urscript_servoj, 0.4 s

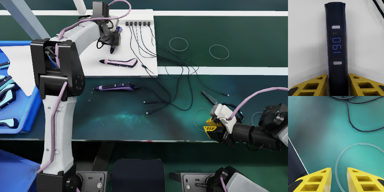R joints -38 75 29 -48 -45 -94, 191 -232 56, 39 59 -71, 82 -57 -2, 19. L joints -6 149 127 -30 3 3, 639 160 39, 61 -11 -79, -17 -99 1, 23. Camera 53 -3 563, 45 1 -89, 1 -100 0
servoj([-0.6611, 1.3020, 0.5087, -0.8451, -0.7831, -1.6414]) # right
rq_move(204) # right
servoj([-0.1023, 2.5928, 2.2157, -0.5274, 0.0495, 0.0536]) # left
rq_move(193) # left

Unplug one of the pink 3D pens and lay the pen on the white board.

servoj([-0.6380, 1.3348, 0.4364, -0.7113, -0.7834, -1.6057]) # right
rq_move(208) # right
servoj([-0.1023, 2.5919, 2.2161, -0.5259, 0.0479, 0.0526]) # left
rq_move(154) # left
